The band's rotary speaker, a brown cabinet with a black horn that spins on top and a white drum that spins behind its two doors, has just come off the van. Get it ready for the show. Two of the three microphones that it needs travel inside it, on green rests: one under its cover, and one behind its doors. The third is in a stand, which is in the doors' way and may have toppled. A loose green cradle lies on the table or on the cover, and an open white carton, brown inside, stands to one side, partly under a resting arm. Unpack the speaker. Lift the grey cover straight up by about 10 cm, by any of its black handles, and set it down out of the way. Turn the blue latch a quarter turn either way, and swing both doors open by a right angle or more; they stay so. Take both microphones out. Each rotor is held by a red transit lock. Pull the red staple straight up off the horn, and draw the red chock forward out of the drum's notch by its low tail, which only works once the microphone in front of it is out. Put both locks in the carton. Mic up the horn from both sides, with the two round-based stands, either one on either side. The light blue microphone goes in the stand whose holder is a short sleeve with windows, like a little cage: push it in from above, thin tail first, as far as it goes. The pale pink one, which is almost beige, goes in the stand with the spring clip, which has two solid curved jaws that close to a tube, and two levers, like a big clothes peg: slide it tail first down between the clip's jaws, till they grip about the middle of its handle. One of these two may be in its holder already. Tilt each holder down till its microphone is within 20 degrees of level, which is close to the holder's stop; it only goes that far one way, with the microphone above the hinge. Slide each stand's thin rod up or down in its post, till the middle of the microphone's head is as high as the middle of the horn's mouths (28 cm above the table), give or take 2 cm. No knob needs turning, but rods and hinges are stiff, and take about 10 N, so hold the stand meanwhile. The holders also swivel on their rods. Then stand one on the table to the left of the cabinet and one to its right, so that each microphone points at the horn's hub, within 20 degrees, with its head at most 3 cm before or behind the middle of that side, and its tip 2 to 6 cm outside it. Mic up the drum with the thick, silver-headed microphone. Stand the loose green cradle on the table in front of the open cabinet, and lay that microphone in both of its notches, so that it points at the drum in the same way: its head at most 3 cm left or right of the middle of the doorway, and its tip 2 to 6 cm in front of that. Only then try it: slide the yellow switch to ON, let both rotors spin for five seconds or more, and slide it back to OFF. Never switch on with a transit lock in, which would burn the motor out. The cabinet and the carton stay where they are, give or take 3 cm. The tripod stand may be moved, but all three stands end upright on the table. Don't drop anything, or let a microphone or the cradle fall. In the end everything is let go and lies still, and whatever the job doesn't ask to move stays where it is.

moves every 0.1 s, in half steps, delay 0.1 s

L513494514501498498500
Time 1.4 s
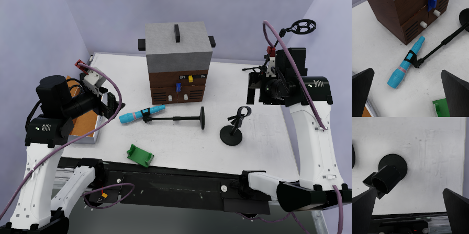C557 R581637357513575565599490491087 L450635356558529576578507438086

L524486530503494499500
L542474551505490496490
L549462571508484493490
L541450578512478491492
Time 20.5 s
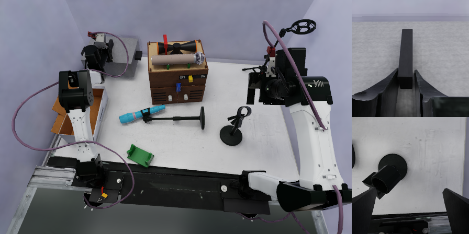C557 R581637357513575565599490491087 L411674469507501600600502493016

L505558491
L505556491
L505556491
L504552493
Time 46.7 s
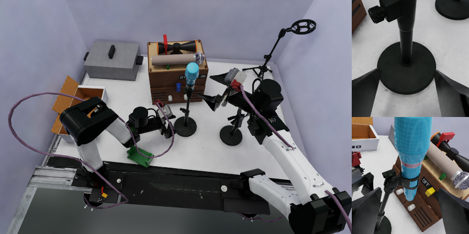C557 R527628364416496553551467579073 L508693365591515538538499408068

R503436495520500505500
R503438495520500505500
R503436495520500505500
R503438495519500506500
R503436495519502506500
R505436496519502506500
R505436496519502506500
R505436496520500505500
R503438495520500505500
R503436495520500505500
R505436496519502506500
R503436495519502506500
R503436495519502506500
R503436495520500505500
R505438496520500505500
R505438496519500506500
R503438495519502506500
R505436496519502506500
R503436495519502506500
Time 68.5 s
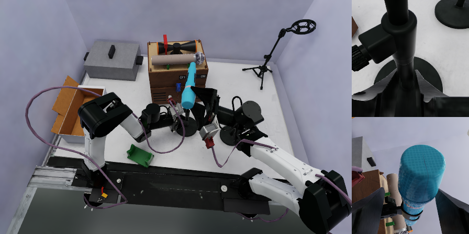C557 R514632353405484527519402509065 L520696370593515533533502406017

R558478459495490509500 L502492505498498495490
R533464454485486510500 L502492505498498495490
R512462459474484510500 L500492504498498495490
R505462466460486510500 L501492503497498494490
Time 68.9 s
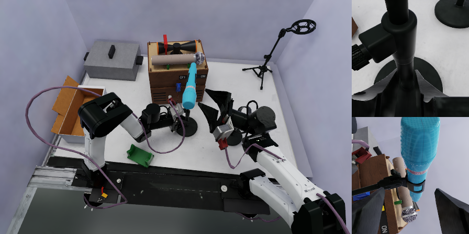C557 R525635352406486532521404519065 L520696370593515533533502406017

R504450472457490510500 L503492504498498495490
R499436477457492510500 L503492504497498494490
R498434478457494510500 L503492504498498495490
R498438478456496512500 L502490505498498495490
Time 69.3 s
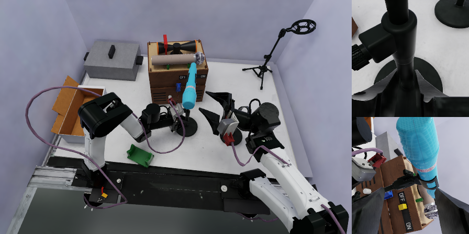C557 R526636350406492532522411540065 L520696370593515533533502406017

R500442479454498513500 L503490504498498495490
R502442480454500513500 L503490504497498494490
R503438483455504514500 L503492504497498494490
R504436484456504512500 L500492504498498495490
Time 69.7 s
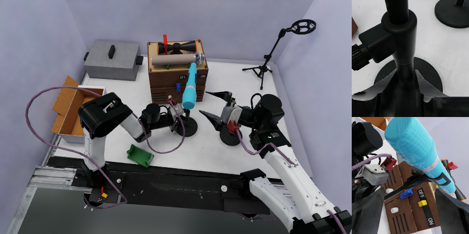C557 R526634349406499533523426563065 L520696370593515533533502406017

R503438486456504512500 L502490505498498495490
R503438486456506512500 L503490504498498495490
R502442488455506514500 L503490504497498494490
R501444489455508514500 L503492504497498494490
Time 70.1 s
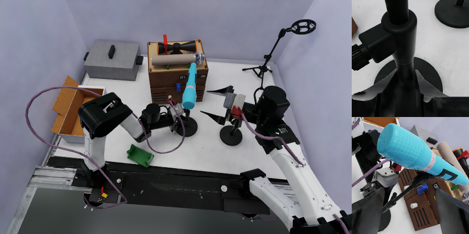C557 R526631348407507535527448581065 L520696370593515533533502406017

R502440488455508514500 L500492504498498495490
R502436488458508513500 L503490504498498495490
R502434488460510514500 L503490504498498495490
R502438488460510514500 L503492504497498494490
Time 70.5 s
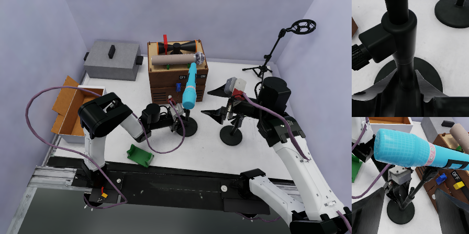C557 R527630347408515537532473591065 L520696370593515533533502406017

R501440487458510513500 L503490504497498494490
R501438487458510513500 L500490504497498494490
R501434487460512514500 L503490504498498495490
R501434487463512513500 L503492504498498495490
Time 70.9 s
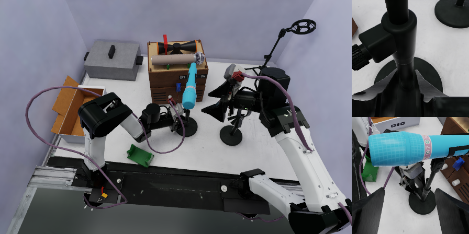C557 R527630347410525537538501592065 L520696370593515533533502406017

R501436487463514513500 L503492502498498495490
R500438491463514513500 L501492503497498494490
R499438493463516513500 L502490505497498494490
R499440497464518514500 L502490505497498494490
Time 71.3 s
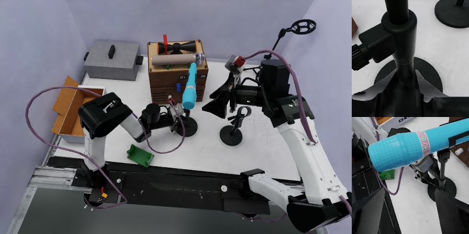C557 R528628347413533536545525586065 L520696370593515533533502406017

R497442501464520514500 L503490504498498495490
R497442505465522513500 L503492502498498495490
R496442511467524514500 L503490504498498495490
R495442518468526512500 L502490505497498494490
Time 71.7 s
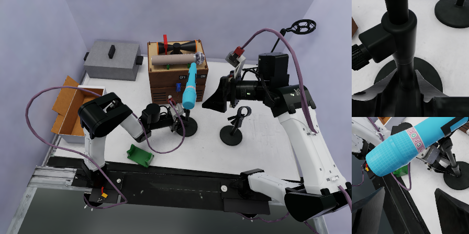C557 R528627347416541535553547571065 L520696370593515533533502406017

R494444519470528513500 L502490505497498494490
R491444525470530513500 L503490504497498494490
R490446531473532512500 L503490502498498495490
R488448537474534513500 L503490504498498495490
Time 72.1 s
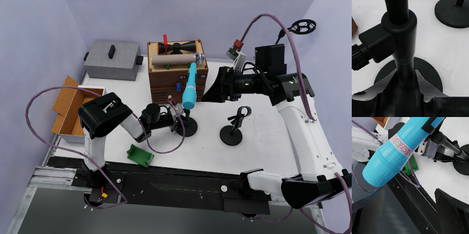C557 R529627351421550536562562549065 L520696370593515533533502406017

R486448541475534511500 L503490504498498495490
R483448543477534512500 L500490504497498494490
R481446547478536511500 L502490505497498494490
R481448549478536511500 L502492505497498494490
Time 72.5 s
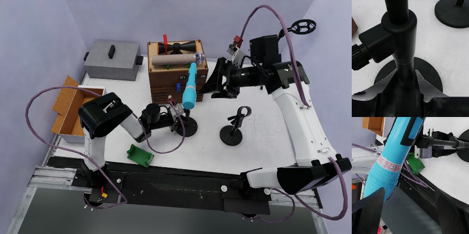C557 R528627357428559537568569523065 L520696370593515533533502406017

R482450547480536512500 L503490502498498495490
R485450535491528511500 L503490502498498495490
R485450531494524510500 L503492504498498495490
R483446527498520512500 L502490505497498494490
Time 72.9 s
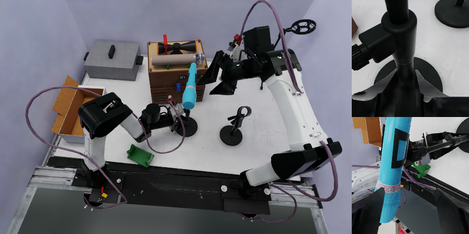C557 R528629363435566537571570498065 L520696370593515533533502406017

R480442532500520512500 L500492504497498494490
R482446529503516511500 L503490504497498494490
R481448526503516511500 L503490504498498495490
R482446524503514511500 L503490502498498495490
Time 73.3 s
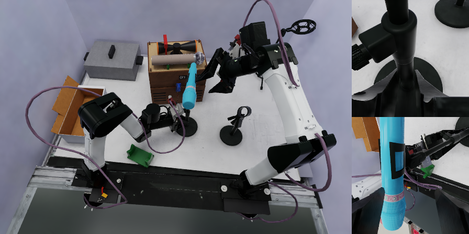C557 R527629366439570536570569484065 L520696370593515533533502406017

R481446526505514512500 L503490504498498495490
R481448526506512510500 L503492504497498494490
R482450520510508510500 L502492505497498494490
R483448513515504511500 L502490505497498494490
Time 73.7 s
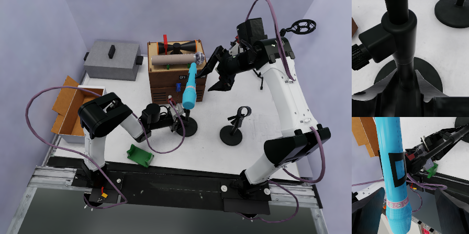C557 R527629369442573535569567473065 L520696370593515533533502406017

R483446509519502511500 L503490504498498495490
R483444509521500512500 L503490504498498495490
R483444509524500511500 L503492504498498495490
R483442509524498511500 L500492504497498494490
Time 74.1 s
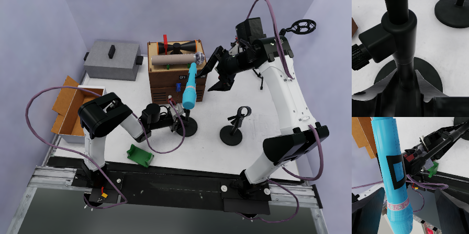C557 R527629369443574534569566470065 L520696370593515533533502406017

R482442511524498511500 L503490504497498494490
R482442511524498511500 L503490504497498494490
R482442511524498511500 L503490502498498495490
R482442511524498511500 L503492504498498495490
R482444511524498511500 L502490505498498495490
R482442511524498511500 L500490504497498494490
R482444511524498511500 L502492505497498494490
R482444511524498511500 L503490504497498494490
R482444511524498511500 L503490502498498495490
R482444511524498511500 L503492502498498495490
R481444513524498511500 L503490504498498495490
R484446512524498511500 L502490505497498494490
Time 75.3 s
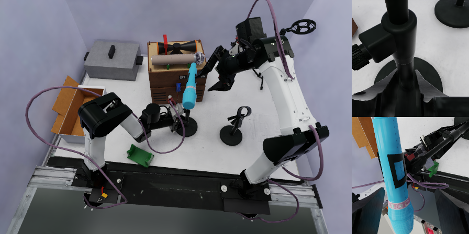C557 R527628368442574535568567471065 L520696370593515533533502406017

R487458511520498509500 L502490505497498494490
R491468511517500507500 L502490505497498494490
R491468508517500507500 L503492504497498494490
R491468508517500507500 L503492502498498495490
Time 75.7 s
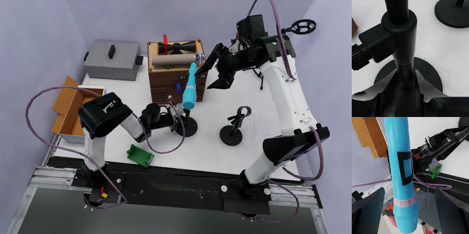C557 R526626369442572537568568473065 L520696370593515533533502406017

R492470509515500506500 L503490502498498495490
R492470509515500506500 L503490502498498495490
R493470508515500506500 L502490505498498495490
R493470508515500506500 L502490505498498495490
R483484513510496506500 L500490504498498495490
R472496517507494504500 L503492504498498495490
R460510521503490502500 L503492502498498495490
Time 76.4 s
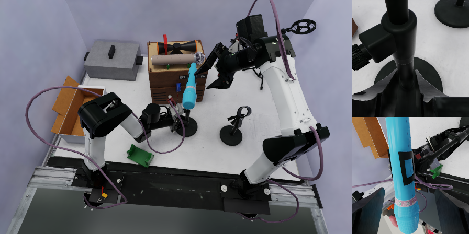C557 R525626369441572536567569473065 L520696370593515533533502406017

R455524527499490502500 L503492502498498495490
R458522529499492502500 L503492504498498495490
R466512527503494504500 L502492505498498495490
R470504524505494503500 L502490505498498495490
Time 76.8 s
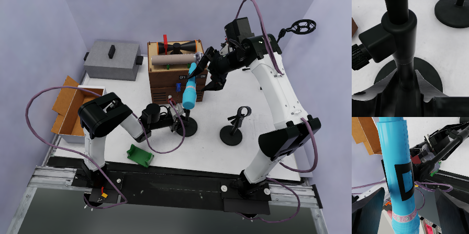C557 R520632370441576529570565471065 L520696370593515533533502406017

R471500523507494504500 L503492504498498495490
R475496520507494504500 L503490502498498495490
R481490517509496505500 L503492504498498495490
R487482515510498506500 L503492504498498495490
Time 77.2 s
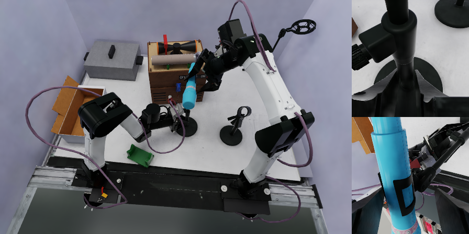C557 R518635371442577525571564471065 L520696370593515533533502406017

R490478513512498507500 L502490505498498495490
R489478512512498507460 L503490504498498495490
R489478512512498507460 L503492504498498495490
R491480511511498504460 L503490504497498494490
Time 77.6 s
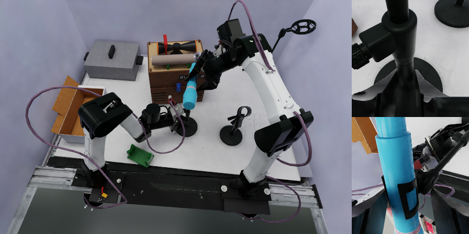C557 R517635372440576526571565471047 L520696369593516533533503406017

R499490506508500502461 L501492503497498494490
R499490506508498502461 L501490503497498494490
R497490505508498502461 L502490501497498494490
R499490506508498502490 L503490502497498494490
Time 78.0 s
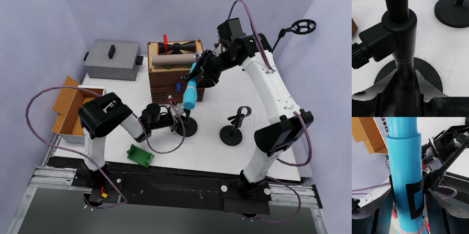C557 R516634372440575526570566472040 L520696369593516533533503406017

R499490506508500502490 L502490501497498494490
R499490506507500499490 L501490503497498494490
R499490506508500502490 L501490503497498494490
R499492506506500501490 L502492501497498494490
R499492506506498501490 L503490502497498494490
R499498506504500500490 L503490502497498494490
R499504506503500499490 L501490503497498494490
R499510506501500498490 L501490503497498494490
R498514508499498497490 L501492503497498494490
R501536510498500495490 L502492501497498494490
R503556511497500494490 L503490502497498494490
R503570511497500494490 L503490502497498494490
R504580509496502491490 L502490501497498494490
R507586508494502490490 L501490503497498494490
R508588507492502489490 L501490503497498494490
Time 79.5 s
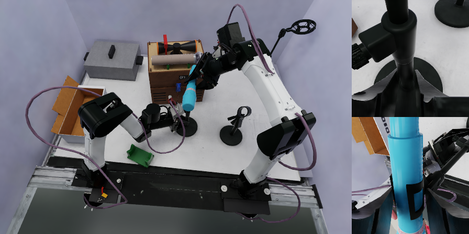C557 R516638373438574527569568474040 L520696369593516533533503406017

R506578506492502489490 L501490503497498494490
R507576504492502489490 L503490502497498494490
R507574504491502488490 L503490502497498494490
R508576502491502488490 L503490502497498494490
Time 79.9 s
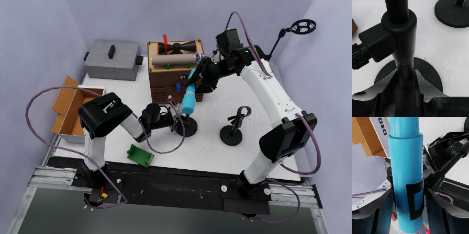C557 R516642373438574528569568474040 L520696369593516533533503406017

R508568502491502488490 L501490503497498494490
R508570502491500488490 L501490503497498494490
R508570502491500488490 L503490504497498494490
R509572500491500488490 L503490502497498494490
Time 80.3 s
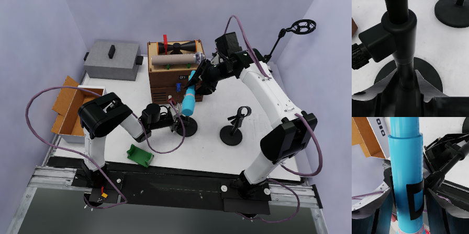C557 R516645373438573528569568474040 L520696369593516533533503406017

R509574500491502488490 L503490502497498494490
R509572500491500488490 L503490502497498494490
R509566500491500488490 L501490503497498494490
R509560500491500488490 L501490503497498494490
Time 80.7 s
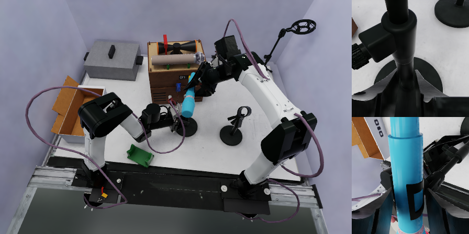C557 R516648373438573528569568474040 L520696369593516533533503406017

R509556500491500488490 L501490503497498494490
R510556499491500488490 L503490502497498494490
R510556499491500488490 L503490502497498494490
R510556499491500488490 L503490502497498494490
R509556500491502488490 L502490501497498494490
R510556499491502488490 L502490501497498494490
R510556499491500488490 L501492503497498494490
R510556499491500488490 L501492503497498494490
R510554499491500488490 L503490502498498495490
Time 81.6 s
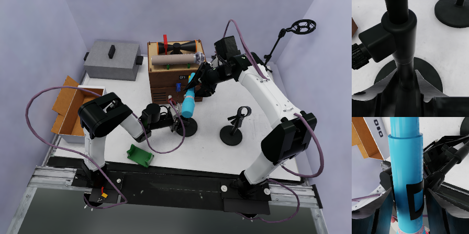C557 R516648373438573528569568474040 L520696370593516533533502406017

R510556499491502488490 L503490502498498495490
R505526498497500494490 L503490502498498495490
R501498498502498497490 L501492503497498494490
R501496498 L501490503497498494490
L501490503498498495490
L502492501498498495490
L503492502498498495490
L503490502498498495490
L501492503498498495490
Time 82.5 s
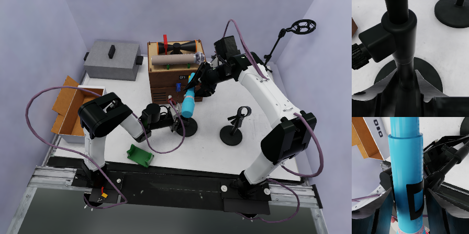C557 R516648373438574528569568474040 L520696369593515533533502406017

L501492503
R503498499 L500492504
R503498499503498499505 L501492503
R503498499 L501492503
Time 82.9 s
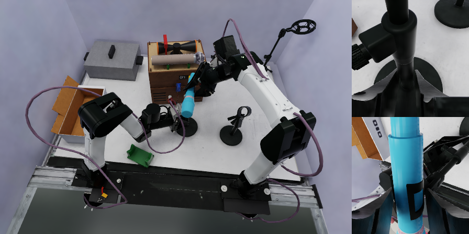C557 R516648373439574528570567474040 L520696369593515533533502406017

R503498499 L502492501
R503498499 L502492501
R503498499 L501492503
R503498499502500501514 L501492503
R503498499502500501512 L501492503
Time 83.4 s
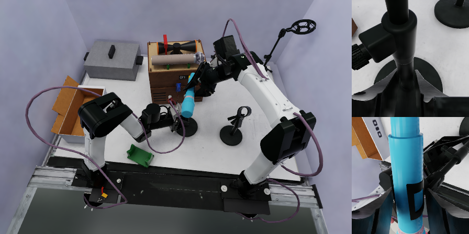C557 R516648373439574528570567474041 L520696369593515533533502406017

R503498499502500501510 L501492503
R499494502 L502492501
R498492503 L502492501
R498492503 L502492501
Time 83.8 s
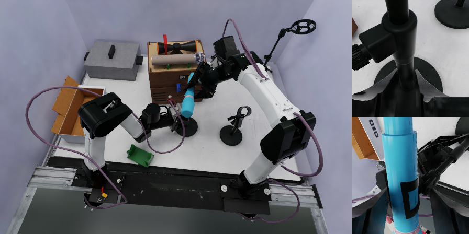C557 R517649373441576527571565474052 L520696370593515533534501406017

R498492503503500504516 L501492503
R498492503503500504516 L501492503
R497490505502502505512 L502492501
R493488508503502506500 L503494499
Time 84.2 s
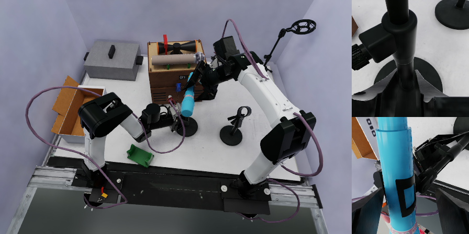C557 R517649372441577526572564474067 L520696370593515534534500406017

R494486510505502507500 L503494499
R493486512505502507500 L503494499
R493486512505502507500 L502494501
R493486512505504507500 L503494499
R501474507505504507500 L503494499
R511464501505504507500 L503494499
R520452497505504507500 L502494501
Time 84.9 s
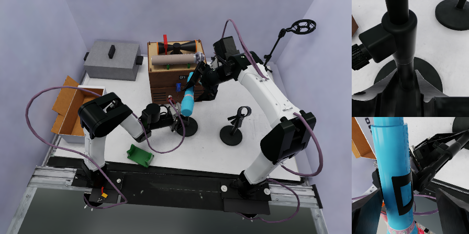C557 R517649371442577526573564474067 L520696370593515534535500406017

R524446495507502508500 L502494501
R524446495507502508500 L503494499
R519448490506502510500 L503494499
R510456490506500510500 L503494499
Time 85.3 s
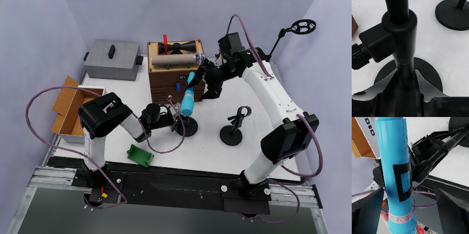C557 R521646371443578526573563473067 L520696370593515534535500406017

R506458490505500512500 L502494501
R504458493507500513500 L502494501
R503456495507500513500 L502494501
R505452496508500514500 L502494501
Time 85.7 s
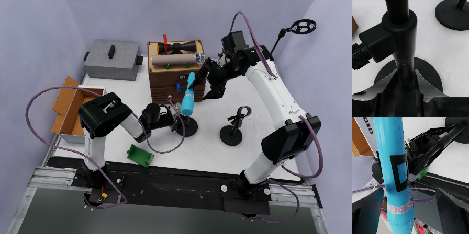C557 R523644369444579526574562473067 L520696370593515534535500406017

R504450493508500514500 L502494501
R500456496508500514500 L502494501
R497462496507500513500 L503494499
R492466498507498513500 L503494499
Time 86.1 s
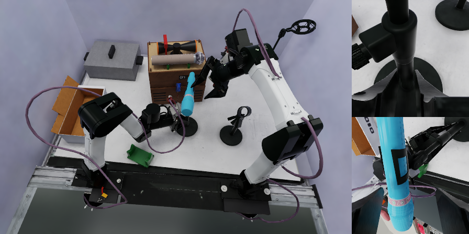C557 R525642369444578526574562473067 L520696370593515534535500406017

R493468501507500513500 L503496499
R492470502507500513500 L503496499
R492474502507500513500 L503496499
R492472502507500513500 L501494498
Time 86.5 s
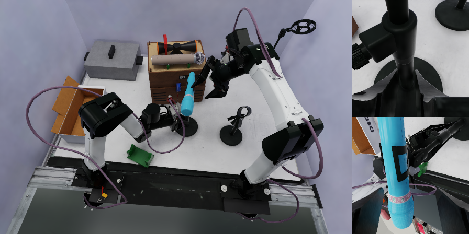C557 R525641368444579526574562473067 L520696370593515534535500406017

R491472504507500513500 L500494500
R491472504507500513500 L500496500
R491472504507500513500 L501496498
R491472504507500513500 L501496498
R491474504507500513500 L501496498
R490474506508500514500 L500496500
R490474506508502514500 L501496498
R490474506507502513500 L501496498
R490474506507502513500 L503496499
R490474506507502513500 L501494498
R490474506508502514500 L501496498
R492474507508502514500 L501496498
R492474507507502513500 L501496498
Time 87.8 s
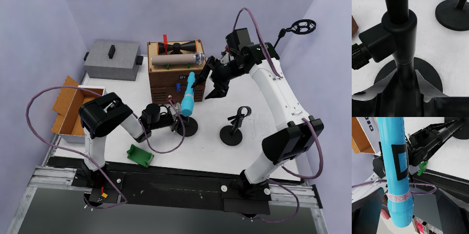C557 R525641368443578525574562474067 L520696370593514534535500406017

R492478507507502513500 L501496498
R491480508505502512500 L501496498
R492482509505502512500 L500496500
R492482509506502510500 L500496500
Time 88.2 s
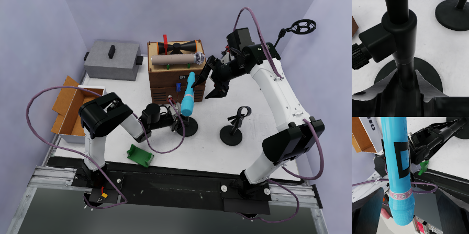C557 R525640368443578526573563474067 L520696370593514534535500406017

R492482509506502510500 L500496500
R492482509506502510500 L501496498
R492482509506502510500 L501496498
R512480502517504507500 L501496498
R534476496528506504500 L501496498
R561474489539508499500 L500496500
R580476485548510493500 L500496500
